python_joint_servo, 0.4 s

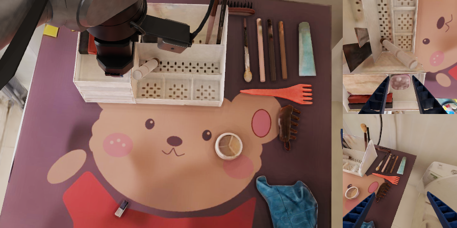R joints 18 -23 -33 -143 124 -71 71, 339 -320 170, 78 20 -59, 27 -96 4, 101. L joints -100 31 -96 -55 -71 -73 -42, 474 86 113, 0 0 -100, -100 2 0, 43. Camera 159 -6 802, 30 0 -95, 0 -100 0
right.servo_j([0.321, -0.395, -0.572, -2.501, 2.164, -1.244, 1.234])
right.gripper.move(0.101)
left.servo_j([-1.751, 0.543, -1.669, -0.961, -1.237, -1.280, -0.728])
left.gripper.move(0.043)

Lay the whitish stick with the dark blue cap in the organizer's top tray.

left.servo_j([-1.787, 0.564, -1.658, -0.983, -1.223, -1.313, -0.732])
left.gripper.move(0.042)
